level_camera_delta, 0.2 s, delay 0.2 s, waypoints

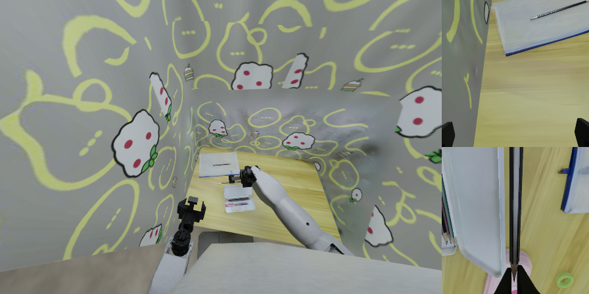R 157 763 278, -1 99 15, -10 -15 98, 4. L -135 717 146, 4 59 81, 98 15 -16, 89. Base. Camera 910, 1 82 58, 100 -1 0

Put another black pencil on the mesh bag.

R479518575505502500496 L499500501500500500499 B499500500
